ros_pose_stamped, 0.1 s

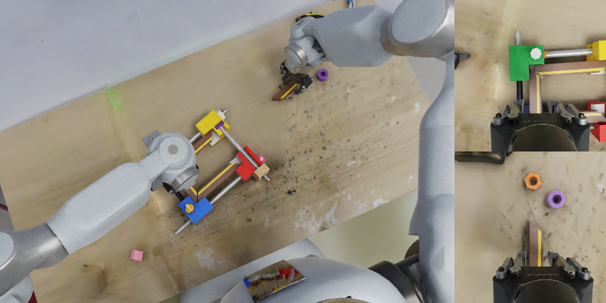R 485 -311 23, 0 0 -100, -95 -32 0, 38. L 353 67 74, 1 0 -100, 24 -97 0, 43. Camera 145 41 1239, 20 -9 -98, -42 -91 0
right_pose: {position: {x: 0.4854, y: -0.3112, z: 0.0225}, orientation: {x: -0.813, y: 0.583, z: 0.002, w: 0.001}}
right_gripper: {position: 0.0381}
left_pose: {position: {x: 0.3526, y: 0.0672, z: 0.0741}, orientation: {x: -0.992, y: -0.123, z: -0.004, w: 0.000}}
left_gripper: {position: 0.0428}

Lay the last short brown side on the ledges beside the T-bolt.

right_pose: {position: {x: 0.4872, y: -0.3123, z: 0.0218}, orientation: {x: -0.813, y: 0.583, z: -0.002, w: 0.000}}
right_gripper: {position: 0.0000}
left_pose: {position: {x: 0.3384, y: 0.0810, z: 0.0951}, orientation: {x: -0.996, y: -0.091, z: -0.008, w: -0.001}}
left_gripper: {position: 0.0559}
